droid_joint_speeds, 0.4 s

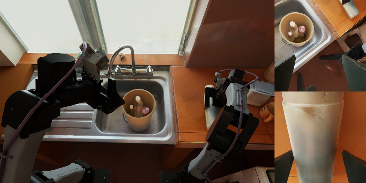R joints -28 107 85 -52 -6 -21, 339 -401 98, 29 -3 -96, -11 -99 0, 86. L joints -25 70 110 -73 19 -5, 203 70 421, 58 -63 -51, -60 -76 25, 84. Camera -81 -29 872, 55 4 -83, 4 -100 -2

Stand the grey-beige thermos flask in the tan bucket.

[0.00, 0.01, 0.00, -0.01, 0.00, 0.00, 0.00, 0.00, 0.00, 0.00, 0.00, 0.00, 0.00, 0.03]
